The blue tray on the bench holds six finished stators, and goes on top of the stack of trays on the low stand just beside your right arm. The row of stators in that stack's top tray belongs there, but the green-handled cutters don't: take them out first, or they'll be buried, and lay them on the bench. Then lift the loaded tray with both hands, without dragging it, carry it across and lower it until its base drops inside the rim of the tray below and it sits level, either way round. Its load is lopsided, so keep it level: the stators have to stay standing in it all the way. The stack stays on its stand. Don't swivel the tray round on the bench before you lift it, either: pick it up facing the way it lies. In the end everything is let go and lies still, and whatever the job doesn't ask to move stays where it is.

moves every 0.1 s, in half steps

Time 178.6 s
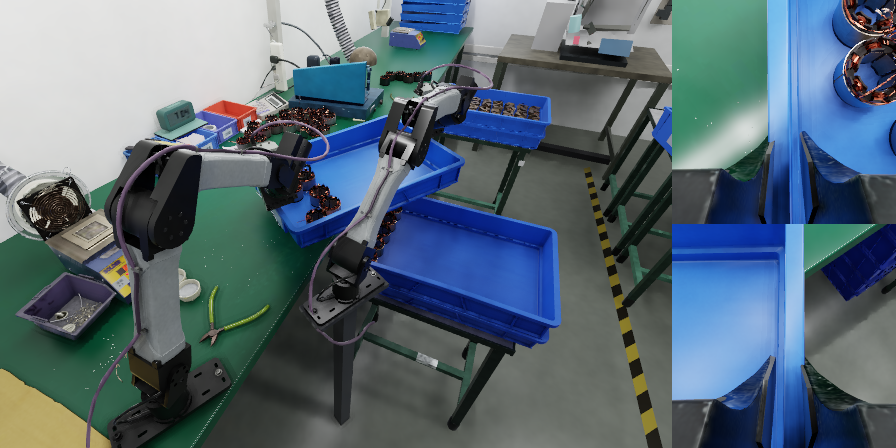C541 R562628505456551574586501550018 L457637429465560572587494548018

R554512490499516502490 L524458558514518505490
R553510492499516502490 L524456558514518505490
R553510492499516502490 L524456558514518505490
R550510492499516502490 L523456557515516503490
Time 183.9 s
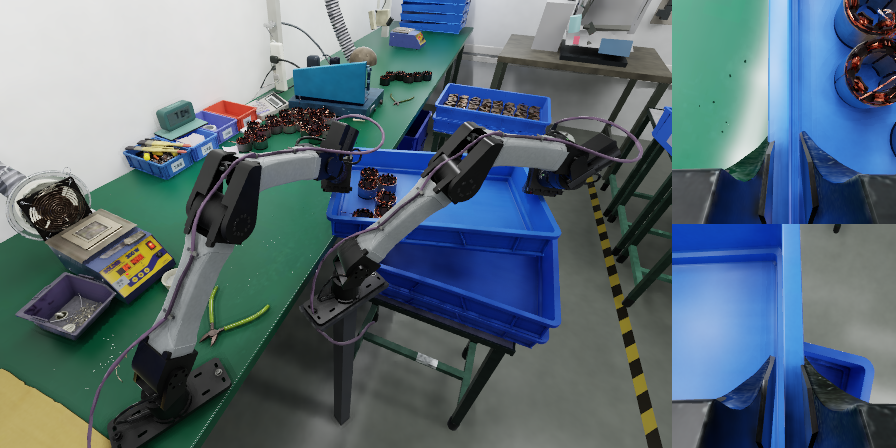C541 R632635442513551585598505482018 L502639449514561578599499484018

R540530423498518503490 L567410540532526487490
R534530431498516503490 L562410541532524487490
R533534425498518503490 L566412539532526487490
R534534421498518506490 L567410537532526487490
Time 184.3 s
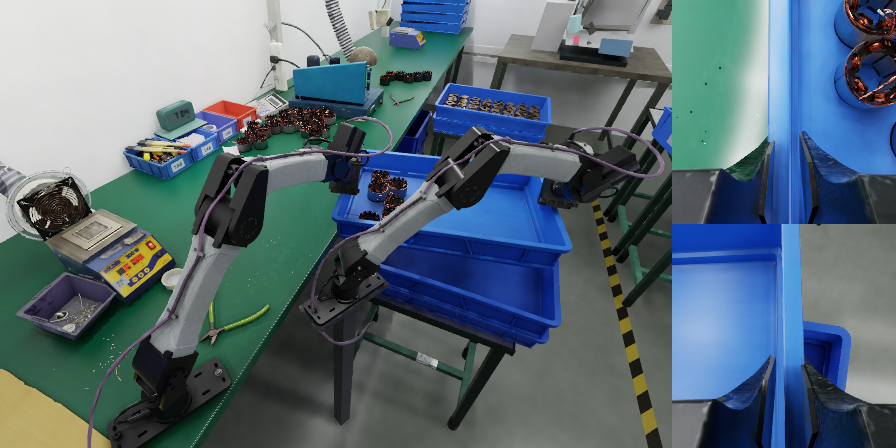C541 R638636431520551584596505474018 L508640448520561576597499475018

R526532437499514504490 L559408538531524485490
R526528435498514503490 L561408538531524485490
R524526433498516503490 L563408536531524485490
R517526450499512504490 L551406538532522484490
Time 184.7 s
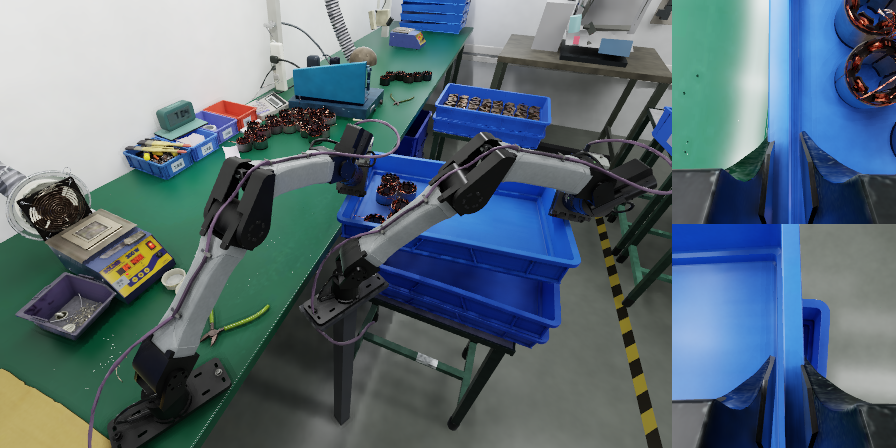C541 R642638421526552582594505467018 L514641448525562574595499468018

R514530451499510504490 L551410535532522484490
R513532452499510504490 L551414535532520484490
R511532461499508504490 L549414538532520484490
R510536463499508504490 L549416538532520484490
